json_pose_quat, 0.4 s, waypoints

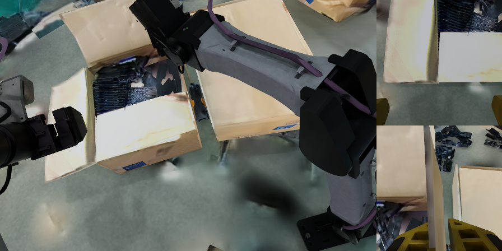R 500 3 238, 81 1 -59, 1 -100 0, 7. L 277 271 318, 50 -1 -87, 1 -100 1, 94. Camera 12 -3 720, 44 6 -90, -25 -95 -19
{"right": {"position": [0.500, 0.003, 0.238], "rotation": [0.002, -0.891, -0.005, -0.454], "gripper": 0.007}, "left": {"position": [0.277, 0.271, 0.318], "rotation": [0.005, 0.966, 0.006, 0.259], "gripper": 0.094}}

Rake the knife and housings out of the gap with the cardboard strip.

{"right": {"position": [0.473, 0.001, 0.242], "rotation": [-0.003, -0.896, -0.011, -0.443], "gripper": 0.000}}
